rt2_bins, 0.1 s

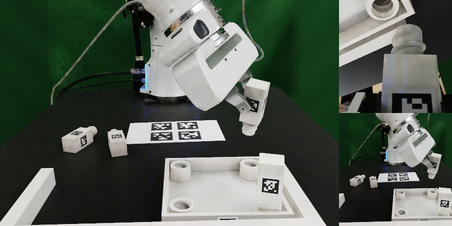R 490 108 136, 16 57 -80, -86 48 17, 29. Camera 991 -19 283, -95 1 -31, 2 100 -3

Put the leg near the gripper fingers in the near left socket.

0 128 128 125 131 124 131 255
